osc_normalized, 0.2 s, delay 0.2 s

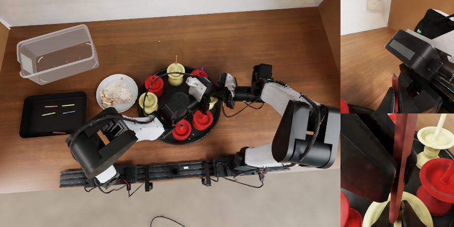R 279 -162 113, 29 85 -44, 94 -33 -2, 9. L 273 -155 178, 55 -83 -11, -81 -56 21, 3. Camera -8 11 812, 29 -1 -96, -7 -100 -1

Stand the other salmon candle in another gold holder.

[0.000, 0.000, 0.000, 0.000, 0.000, 0.000, 0.88, 0.002, 0.000, 0.000, 0.000, 0.000, 0.000, 1.00]
